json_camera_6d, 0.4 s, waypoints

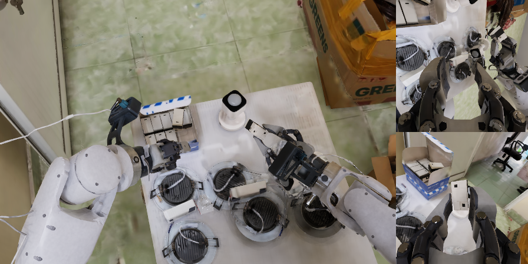R 130 2 1028, -77 -57 29, 57 -82 -9, 23. L -37 36 979, 59 -15 79, 70 -38 -60, 38. Camera 1128, 0 -37 -93
{"right": {"position": [0.130, 0.002, 1.028], "rotation": [-0.288, -0.096, -0.953, 0.572, -0.815, -0.091], "gripper": 0.023}, "left": {"position": [-0.037, 0.036, 0.979], "rotation": [-0.393, -0.912, 0.120, 0.705, -0.383, -0.597], "gripper": 0.038}}

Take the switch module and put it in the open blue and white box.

{"right": {"position": [0.079, 0.028, 0.976], "rotation": [-0.120, 0.297, -0.947, 0.314, -0.894, -0.320], "gripper": 0.008}, "left": {"position": [-0.034, 0.045, 0.943], "rotation": [-0.429, -0.757, 0.493, 0.396, -0.648, -0.650], "gripper": 0.044}}
